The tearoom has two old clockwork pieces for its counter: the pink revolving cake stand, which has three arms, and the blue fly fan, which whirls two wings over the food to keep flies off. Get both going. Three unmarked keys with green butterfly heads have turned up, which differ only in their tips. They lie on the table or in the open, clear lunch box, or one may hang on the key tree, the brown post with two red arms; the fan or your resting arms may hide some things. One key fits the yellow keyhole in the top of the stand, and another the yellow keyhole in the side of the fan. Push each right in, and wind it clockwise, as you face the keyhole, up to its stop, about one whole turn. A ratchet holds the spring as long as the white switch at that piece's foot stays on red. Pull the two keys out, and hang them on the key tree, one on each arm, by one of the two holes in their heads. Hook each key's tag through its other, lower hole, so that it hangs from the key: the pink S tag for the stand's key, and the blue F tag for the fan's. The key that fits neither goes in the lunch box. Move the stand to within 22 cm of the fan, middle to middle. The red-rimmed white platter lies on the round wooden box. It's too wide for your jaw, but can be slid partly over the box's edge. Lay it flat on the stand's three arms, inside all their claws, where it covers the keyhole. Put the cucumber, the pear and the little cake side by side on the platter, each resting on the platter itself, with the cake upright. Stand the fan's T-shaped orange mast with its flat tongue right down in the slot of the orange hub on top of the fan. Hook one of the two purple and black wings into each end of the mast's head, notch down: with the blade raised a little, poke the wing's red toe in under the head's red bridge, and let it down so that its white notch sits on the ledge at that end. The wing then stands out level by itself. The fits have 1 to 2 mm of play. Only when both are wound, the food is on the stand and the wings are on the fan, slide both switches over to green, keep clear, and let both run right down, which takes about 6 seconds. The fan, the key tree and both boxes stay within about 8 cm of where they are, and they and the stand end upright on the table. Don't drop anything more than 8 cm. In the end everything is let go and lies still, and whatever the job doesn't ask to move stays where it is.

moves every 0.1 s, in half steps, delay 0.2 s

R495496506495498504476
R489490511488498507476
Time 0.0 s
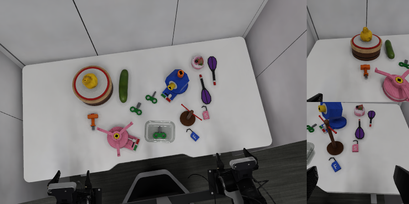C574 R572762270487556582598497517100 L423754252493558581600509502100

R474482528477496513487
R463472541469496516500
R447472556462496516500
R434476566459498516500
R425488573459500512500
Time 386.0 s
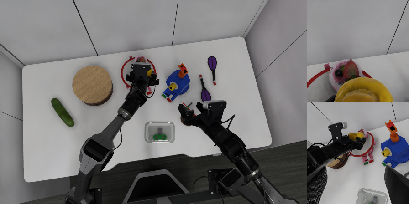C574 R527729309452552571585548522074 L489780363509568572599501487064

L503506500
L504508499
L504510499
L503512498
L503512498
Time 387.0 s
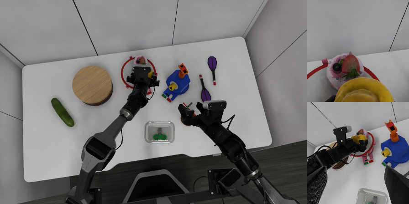C574 R527729309452552571585548522074 L489784364508568573599501488064

L502494496
L502494496
L503494498
L503494498
L502492499
L502492499
L502492499
L502492499
L502492499
L502492499
L502500499
L502506499499500498490
L502510499
L503516500
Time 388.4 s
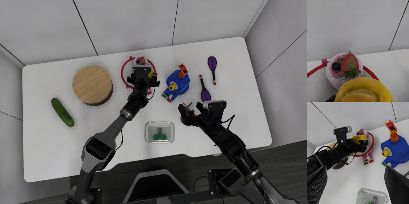C574 R527729309452552571585548522074 L489785363508568573599501487064

L500520500
L500522500497500500490
L500520500
L498516501
L498516501
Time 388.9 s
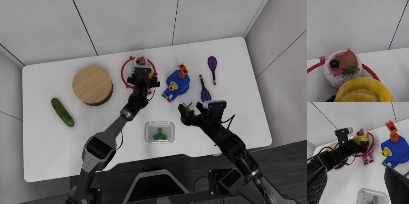C574 R527729309452552571585548522074 L490787363509568573599501487064

L498516501
L497516500
L496516501
L496512501
L496510501
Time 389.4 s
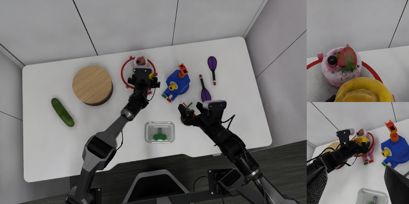C574 R527729309452552571585548522074 L490789363509568572599500487064

L496508501
L496506501
L496506501
L496506501
L496506501
L496506501
L496506501
L496506501
L496504501
L497504500
L498504501
L497504500
L497504500
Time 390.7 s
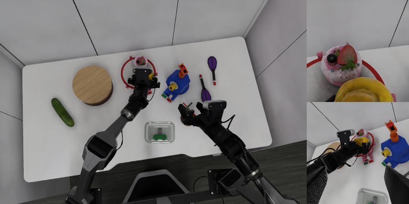C574 R527729309452552571585548522074 L490789363509568572599500487064

L497504500
hold
L497504500
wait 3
L500502500498500501516
L500502500498500501516
L500502500498500501511
hold
L500492500
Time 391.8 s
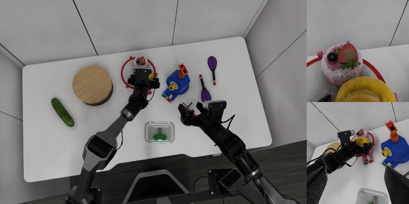C574 R527729309452552571585548522074 L490791363509569572599501487079

L500492500
L498482491
L498470484
L498456474
L498442468
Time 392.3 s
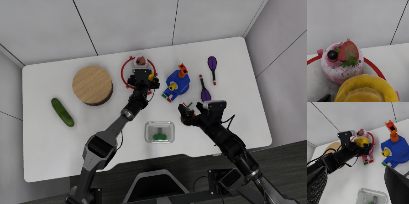C574 R527729309452552571585548522074 L489791362508570571599501487079

L502438466
L503440465
L502452470
L502460476
L503472485
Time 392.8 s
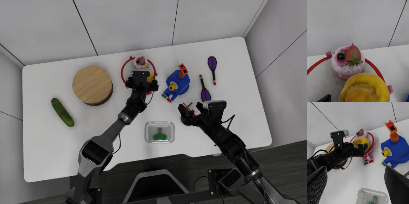C574 R527729309452552571585548522074 L488782357508569572599501488079

L504480489
L507484492
L507484492
L506484495
L506484495
L506484495
L506484495
L506484495
L506484495
L506484495
L506484495
L505484496
L503488498
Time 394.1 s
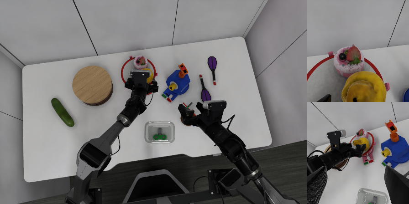C574 R527729309452552571585548522074 L488780355508569572599501488079

L502492499
L500496500
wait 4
L494478495503500498491
L485460491506500495491
L462438484510496493488
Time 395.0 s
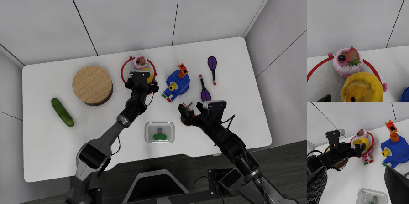C574 R527729309452552571585548522074 L488779355509569572599501487075

L441422479513492490492
L404436483511484491500
L371456490508478491500
L349498497503472490500
L343528502498470491500
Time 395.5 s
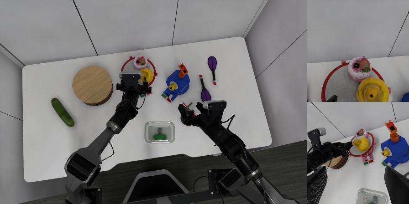C574 R527729309452551571585548522074 L475765350507564576600496494063

L343550502494470492500
L346558500492470493500
L346558493491470492500
L348556486493468490500
L347552474493468488500
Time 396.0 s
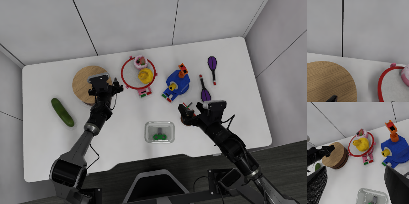C574 R527729309452551571585548522074 L441774349492568573598492518063

L348550466495468486500
L352544452496470485500
L354542441498470484500
L364540425498470481500
L372540412500470480500
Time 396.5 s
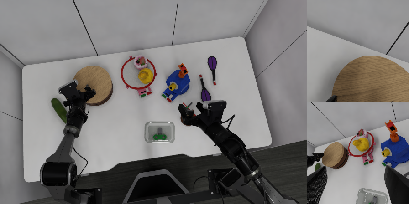C574 R527729309452551571585548522074 L409784341481572567590485541063

L401546404501474474500
L424554404501478472500
L458558419499486473500
L479556433499490473500
L494544456499494478500
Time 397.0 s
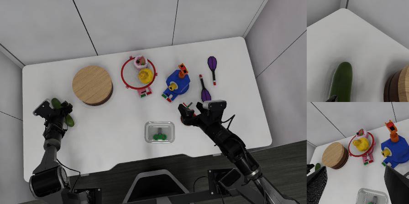C574 R527729309452551571585548522074 L388794321482577561576472558063

L504538472498496481500
L505526486499500488500
L504520492497500492500
L502514496
L503512498
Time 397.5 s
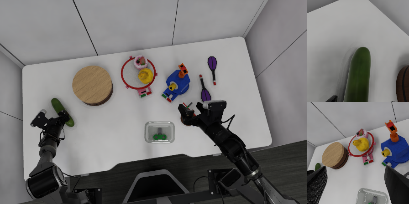C574 R527729309452551571585548522074 L388799315487578561572465560063

L502512499
L500512497
L499512498
L499512498
L500512497
L502510499
L499510498
L500510497
L500510497
L500510500
L500510500
L498520507
L495532516
L493544530
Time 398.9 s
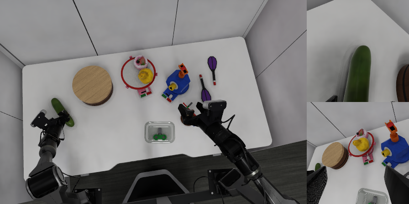C574 R527729309452551571585548522074 L388800315488579560571465561063

L490548543
L493544543
L494538538
L496530531
L498526527
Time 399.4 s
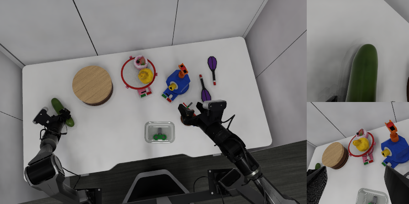C574 R527729309452551571585548522074 L386808321488580558571466562063

L499518518
L500510513
L499506508
L500504507
L500504507
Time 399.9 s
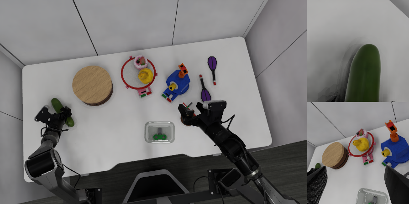C574 R527729309452551571585548522074 L386811323488580558571466562063

L500504507
L500504507
L500504507
L500504507
L501504504
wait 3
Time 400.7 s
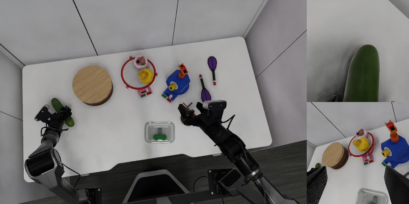C574 R527729309452551571585548522074 L386812324488580559571465561063

L500500500501500502491
L500500500501500502491
L500502500500500500482
L502502499500500500482
L502502499499500498482
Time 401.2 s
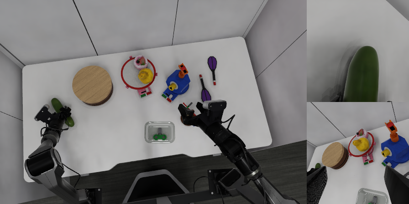C574 R527729309452551571585548522074 L385811324488579560571465561045

L502502499499500498482
L502502499500500500484
L502502499500500500486
L502502499500502500491
L503502498499500498491
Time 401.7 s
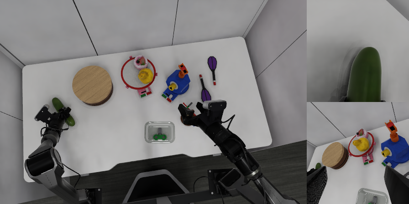C574 R527729309452551571585548522074 L385811324488579560571465561039

L503498498499500498491
L502492496
L502488496
L500484497
L498482497
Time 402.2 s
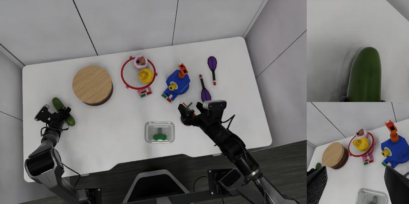C574 R527729309452551571585548522074 L386811324489579560570464561039

L498480497
L496480498
L496480498
L496480498
L496480498
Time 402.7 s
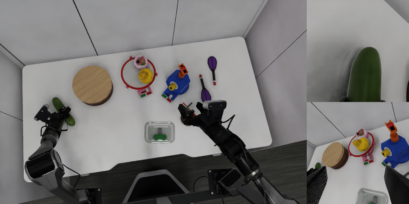C574 R527729309452551571585548522074 L386809324489580560571464561039

L496480498
L494480499
L494482499
L494482499
L493482498
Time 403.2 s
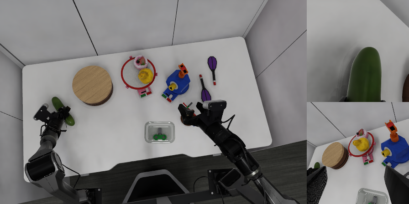C574 R527729309452551571585548522074 L387807324490580560571464561039

L493482498
L493482498
L494482499
L494482499
L493484498
